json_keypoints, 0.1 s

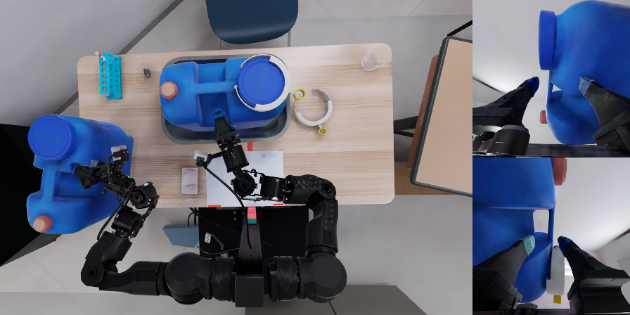R 402 81 398, 95 31 -5, 6 -1 100, 41. L 277 467 363, 45 89 -7, 5 -10 -99, 68. Camera 304 0 1214, -2 5 -100, -3 -100 -4
{"right": {"points": [287.8, 43.4, 403.7, 399.8, 81.5, 367.1, 403.3, 80.7, 428.1]}, "left": {"points": [222.5, 359.7, 371.5, 278.5, 462.3, 319.8, 274.5, 470.9, 407.1]}}

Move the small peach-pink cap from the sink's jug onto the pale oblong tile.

{"right": {"points": [276.5, 33.5, 411.3, 386.9, 74.5, 372.6, 392.5, 70.6, 434.6]}, "left": {"points": [241.5, 350.7, 374.8, 301.4, 450.7, 322.6, 294.8, 461.5, 409.4]}}
